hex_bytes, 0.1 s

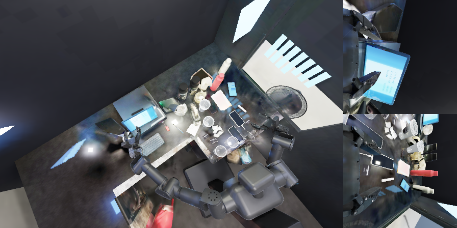R 722 1215 319, -56 58 60, 73 -1 69, 108. L -339 1173 222, -28 23 93, 87 -35 35, 108. Camera 1325, 0 96 28, 100 0 0

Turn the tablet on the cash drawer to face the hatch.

8008008008008008000008057E784381280F8140A8
